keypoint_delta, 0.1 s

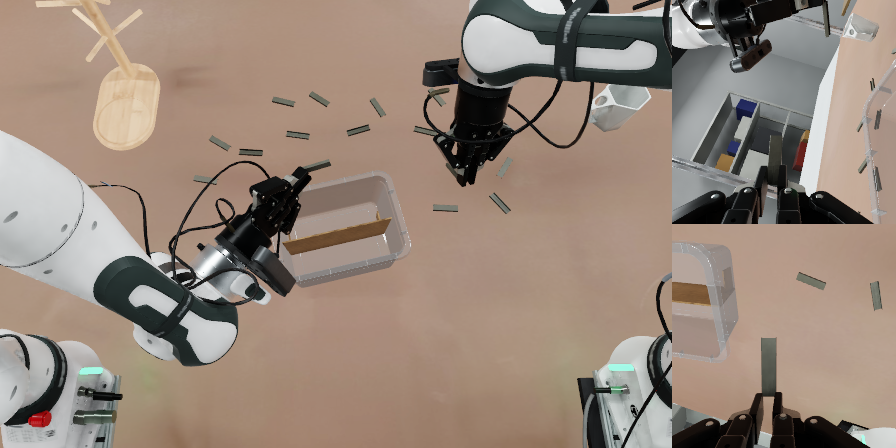R 202 803 390, -2 88 -48, 94 18 28, 13. L -69 817 397, 63 -4 78, 24 96 -15, 13. Camera 1037, -1 93 36, 100 1 0

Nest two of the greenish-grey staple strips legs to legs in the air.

R495467478505490487476493487 L522507465513463486522487475
